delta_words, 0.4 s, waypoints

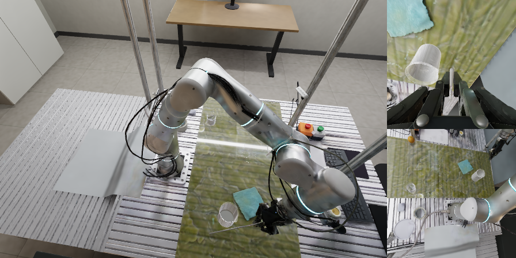R 268 943 206, -33 94 -4, 15 1 -99, 6. Camera 1150, 0 79 61, 100 0 0

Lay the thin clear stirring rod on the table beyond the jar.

R left 6 down 112 near 52 tipnear 2 cw 3 tipleft 12 close 5
